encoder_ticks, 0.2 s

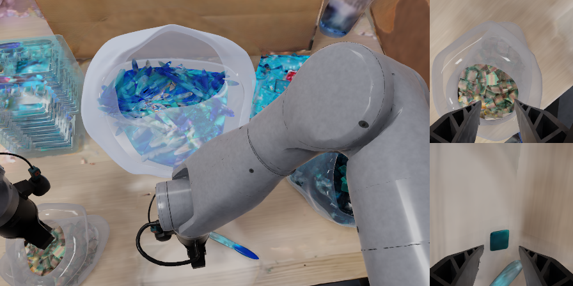R joints 10 -89 -53 -100 94 36 0, 286 -1 40, 0 0 -100, 100 3 0, 32. L joints -53 -61 93 -119 -111 27 -10, 307 279 175, 0 0 -100, -68 -73 0, 30. Camera 97 -15 843, 46 -7 -88, -14 -99 0
2163,1033,1441,908,3119,2458,2045,32,1440,1353,3105,691,790,2351,1934,30

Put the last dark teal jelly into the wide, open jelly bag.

2141,1033,1435,919,3129,2453,2027,32,1440,1353,3105,691,790,2351,1934,29
